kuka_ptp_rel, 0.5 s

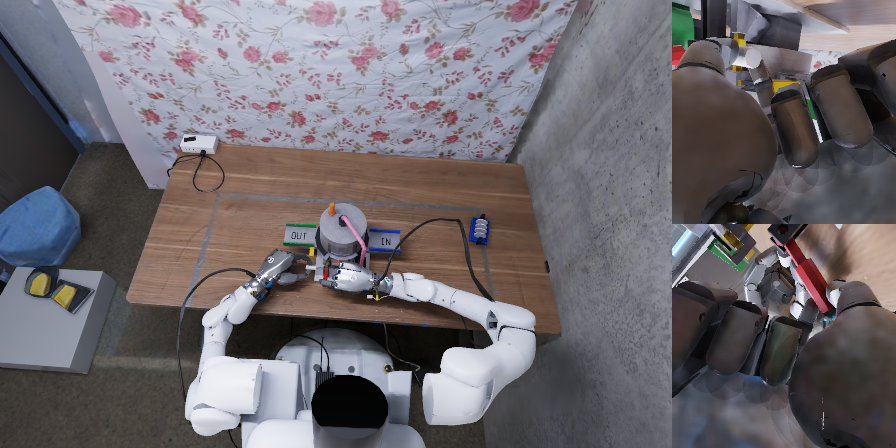R joints -9 -54 -92 -97 -70 10 -48, 385 58 71, 35 63 -70, -15 -70 -70, 12, tips -54 -152 226, -53 -173 228, -21 -142 134, -1 -145 130, 17 -145 120. L joints 66 17 -6 -76 50 -58 8, 445 111 59, 24 -70 -67, 93 -4 36, 11, tips -72 156 213, -72 178 214, -35 150 115, -15 151 116, 7 157 113. Camera -93 26 1264, 51 0 -86, 5 -100 2

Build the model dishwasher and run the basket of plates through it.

R: GRIP(0.0)
L: PTP_REL {A1 0.11, A2 -0.25, A3 0.15, A4 -0.24, A5 0.27, A6 0.26, A7 0.09}
L: GRIP(0.0)
